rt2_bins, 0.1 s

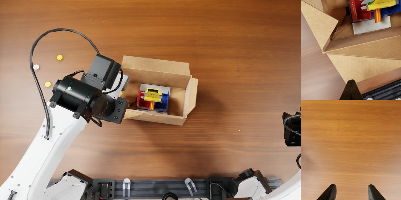R 199 -374 191, 77 2 -64, 1 -100 -1, 35. L 217 130 201, 13 -19 -97, -34 -93 14, 0. Camera 29 37 896, 30 -1 -95, -1 -100 0

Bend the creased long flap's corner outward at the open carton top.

0 128 128 128 128 128 128 157 126 125 120 128 127 128 255
